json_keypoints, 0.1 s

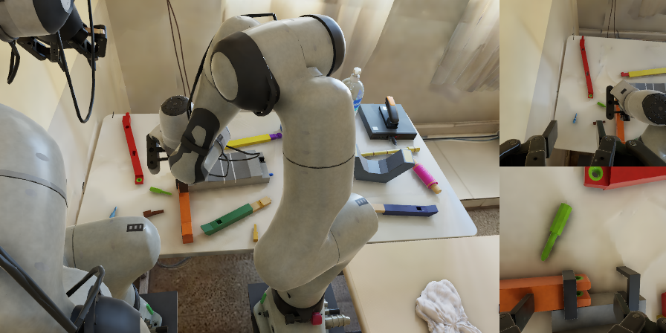R 431 61 39, 20 2 -98, 98 7 20, 88. L 312 223 530, 42 4 -90, 9 -100 0, 48. Camera -317 -1 922, 66 -13 -74, -12 -99 7
{"right": {"points": [407.6, 58.7, 156.8, 378.5, 57.3, 28.6, 483.9, 64.4, 49.8]}, "left": {"points": [261.3, 218.1, 639.0, 315.2, 189.1, 530.4, 309.2, 256.4, 530.5]}}

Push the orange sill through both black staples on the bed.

{"right": {"points": [407.5, 60.1, 153.7, 378.2, 58.7, 25.7, 482.7, 65.4, 46.2]}, "left": {"points": [261.2, 218.0, 639.1, 315.2, 189.0, 530.5, 309.2, 256.5, 530.6]}}
